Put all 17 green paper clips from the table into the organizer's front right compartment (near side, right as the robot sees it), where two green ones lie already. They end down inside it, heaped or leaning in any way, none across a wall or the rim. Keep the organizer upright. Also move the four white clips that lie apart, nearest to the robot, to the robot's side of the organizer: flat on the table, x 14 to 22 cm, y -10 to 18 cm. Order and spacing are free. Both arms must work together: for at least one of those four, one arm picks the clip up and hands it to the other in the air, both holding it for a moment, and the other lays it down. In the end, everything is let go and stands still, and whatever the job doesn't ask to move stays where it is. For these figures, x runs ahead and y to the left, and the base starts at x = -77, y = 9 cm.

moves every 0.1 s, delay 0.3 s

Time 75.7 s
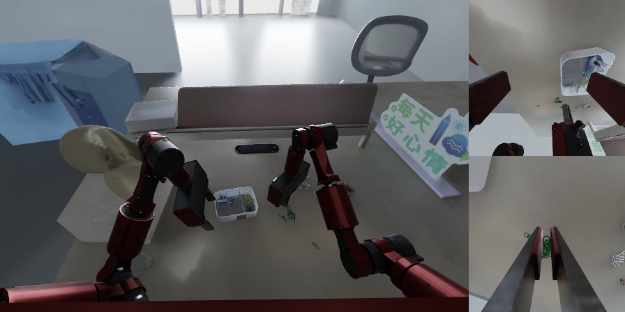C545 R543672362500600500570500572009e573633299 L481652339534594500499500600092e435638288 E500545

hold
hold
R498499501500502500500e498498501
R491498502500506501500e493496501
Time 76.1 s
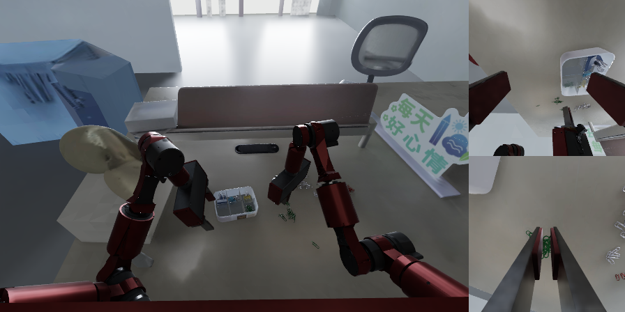C545 R543670362500600500570500572009e572632300 L481652339534594500499500600092e435638288 E500545

R482498502500510501500e485493501
R473497502500514500500e479490501
R467496502499517500500e475487501
R464496501499518501500e473485500
R462496499500518500500e472486498
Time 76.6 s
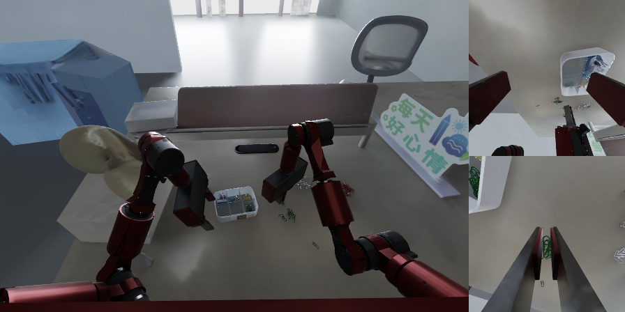C545 R537669363500600500578500562009e568630300 L481652339534594500499500600092e435638288 E500545

R462496497500517500500e473485497
R465495496500515500500e475486496
R470496495500513499500e479488496
R477497496500510499500e484491497
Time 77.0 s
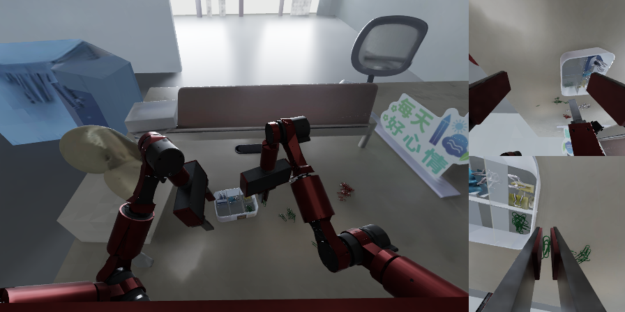C545 R522668363499600499593501537009e557625300 L481652339534594500499500600092e435638288 E500545

R486497497501505500500e491495498
R495498499e497499498
hold
hold
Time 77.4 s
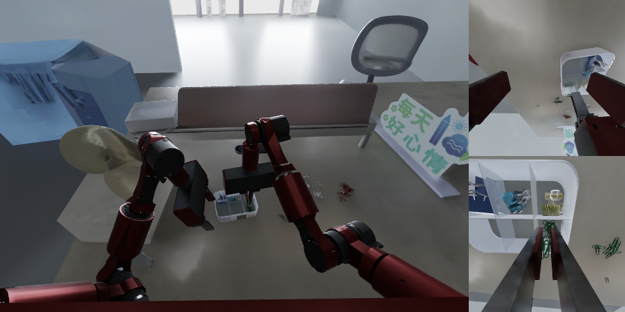C545 R510667361500600499598500520009e549620299 L481652339534594500499500600092e435638288 E500545

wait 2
R500503501
R500506502
R501507502
R501507501
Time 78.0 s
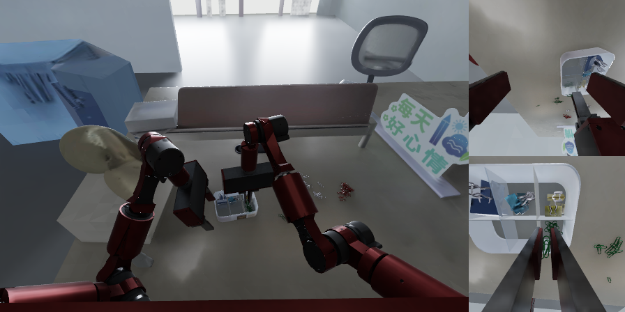C545 R510667362500600500598500519009e548620298 L481652339534594500499500600092e435638288 E500545

R501506501
R501504501
R501502501
hold
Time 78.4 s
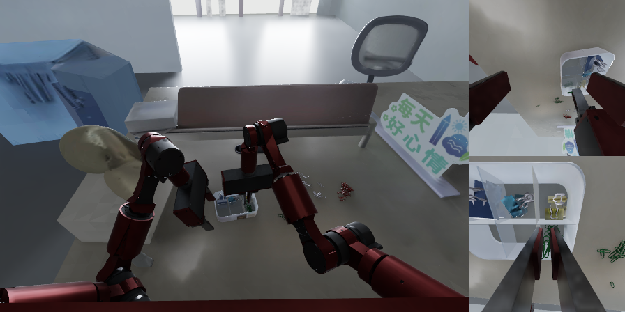C545 R510669362500600500598500519009e548620298 L481652339534594500499500600092e435638288 E500545

R500500500500500500514
R500499500500500500505
R500499500500500500494
hold
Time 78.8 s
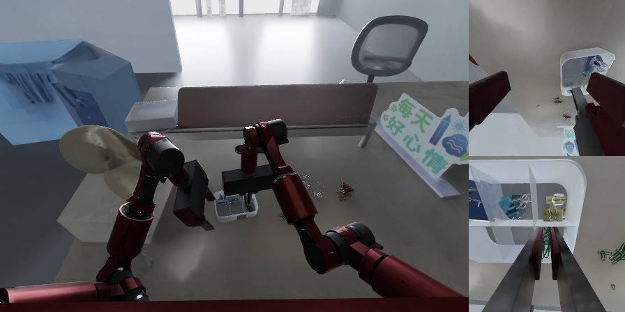C545 R510671362500600500598500519014e549620298 L481652339534594500499500600092e435638288 E500545

hold
hold
hold
R500496500
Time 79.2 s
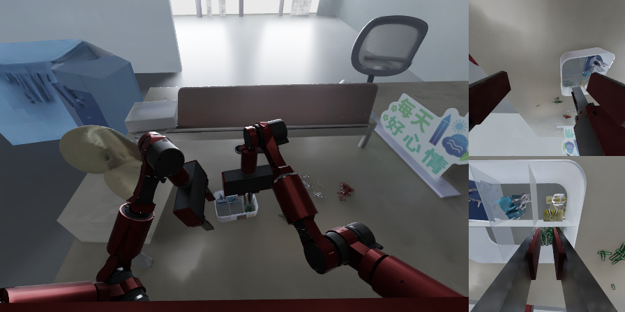C545 R510671362500600500598500519014e549620298 L481652339534594500499500600092e435638288 E500545

R500492500
R500488500500500500520
R500486500500500500520
R500491500
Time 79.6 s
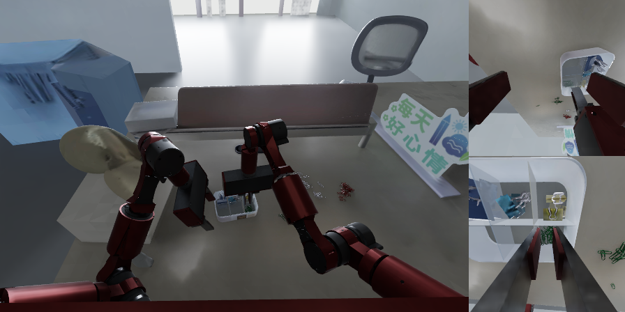C545 R510670362500600500598500519014e548620298 L481652339534594500499500600092e435638288 E500545

R500497500
hold
hold
hold
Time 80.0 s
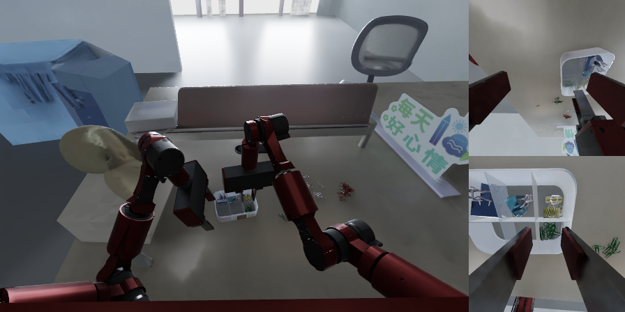C545 R510666362500600500598500519034e549619299 L481652339534594500499500600092e435638288 E500545

R503499501500498500500e503500502
R511500503500494501500e511505503
R521502505501489502500e521511504
R530503506502484502500e530517505
R538506502502479501500e538521504
R542508497502475500500e544523502
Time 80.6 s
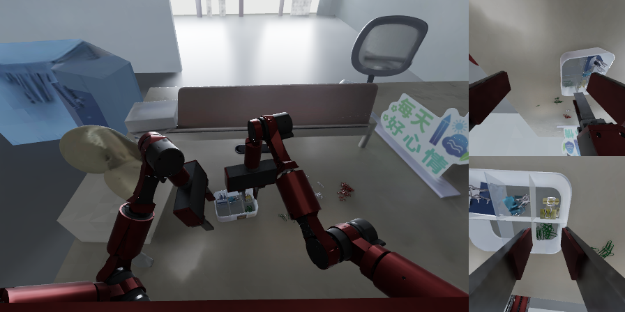C545 R513666363498600500596501527034e552621300 L481652339534594500499500600092e435638288 E500545

R543510491502472499500e548523499
R542511484501470498500e550522496
R540512479500470498500e548519494
R537512476499472498500e545516492
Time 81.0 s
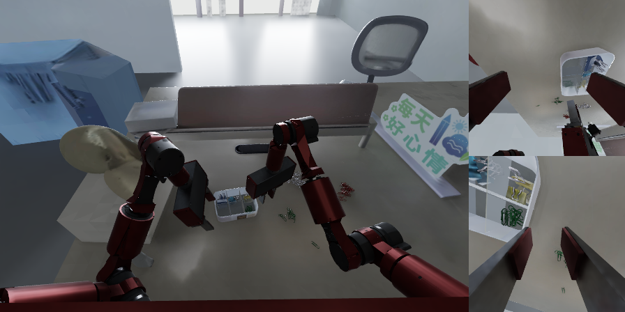C545 R529668363496600503581501559034e568629301 L481652339534594500499500600092e435638288 E500545

R531511476499476497500e538513492
R523509480499481498500e528509493
R514505487498489499500e517504496
R506502495499497499500e506501499
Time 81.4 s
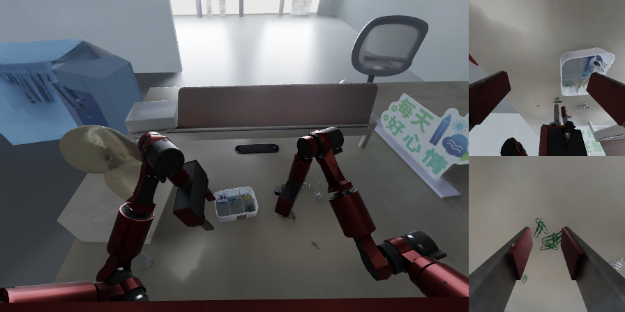C545 R547673353499600501543499590034e588637299 L481652339534594500499500600092e435638288 E500545

hold
hold
hold
hold
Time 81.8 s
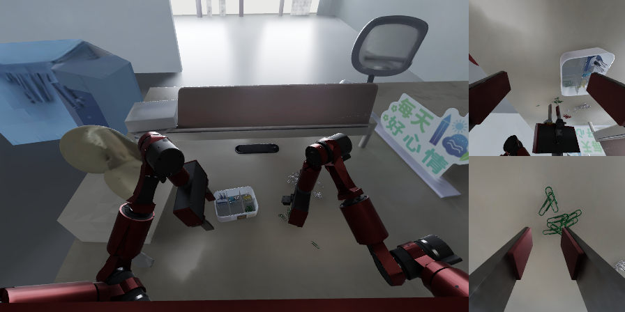C545 R550675349500600499534501594034e594639297 L481652339534594500499500600092e435638288 E500545

R495502502
R490504505
R492503503
R492503503
R489504505
R491503503
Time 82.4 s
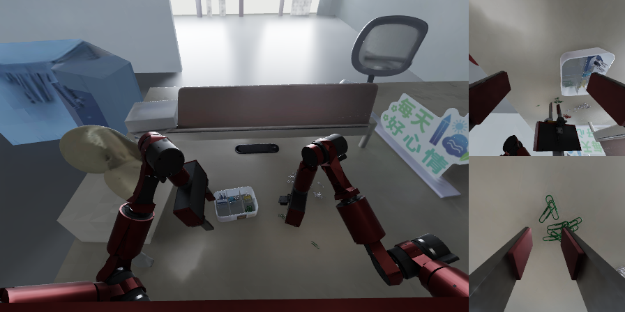C545 R548676350500600499534501594034e592639298 L481652339534594500499500600092e435638288 E500545

R492503503
R490504505
R492503503
R496504501
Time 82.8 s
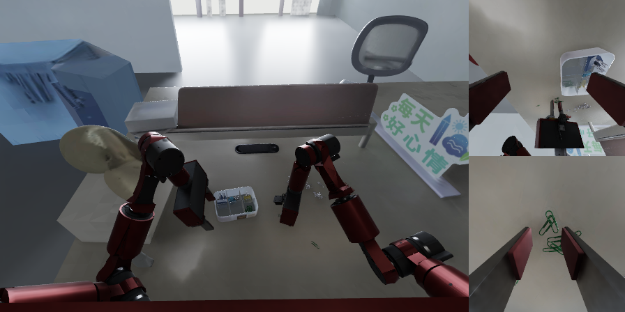C545 R544678351500600499534501594034e590638298 L481652339534594500499500600092e435638288 E500545

R499507500
R500507500
R500505500
R500502500
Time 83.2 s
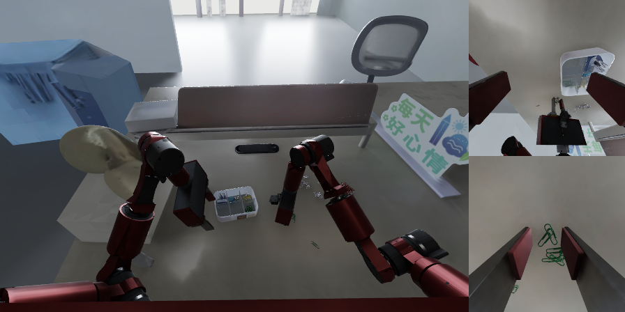C545 R541680353500600500534500594034e588638299 L481652339534594500499500600092e435638288 E500545

hold
R500500500500500500495
R500500500500500500495
R500500500500500500492
R500500500500500500495
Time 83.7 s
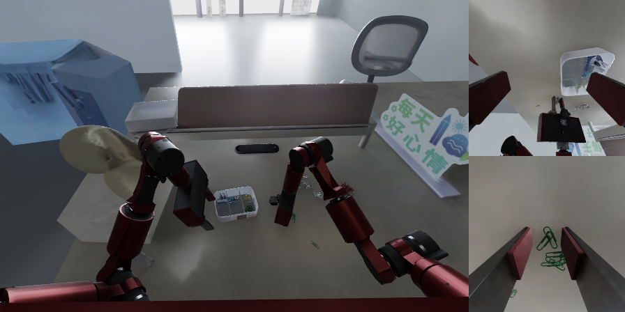C545 R541681353500600500534500594032e588638298 L481652339534594500499500600092e435638288 E500545

R500500499500500500492
R500500499500500500495
R500499499500500500492
R500499500500500500492
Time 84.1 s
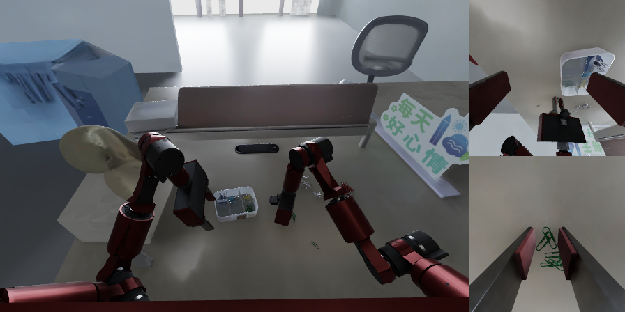C545 R541681353499600500534500594024e588638298 L481652339534594500499500600092e435638288 E500545

R500500500500500500493
R500499500500500500494
R500499500500500500495
R500500500500500500495
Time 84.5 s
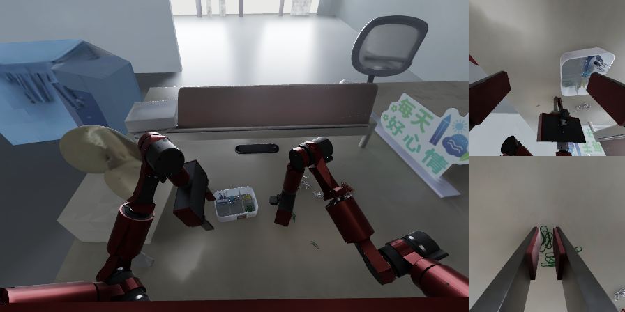C545 R541681353499600500534500594011e588638298 L481652339534594500499500600092e435638288 E500545

R500500500500500500495
R500499500500500500495
R500499500500500500495
R500498500500500500506
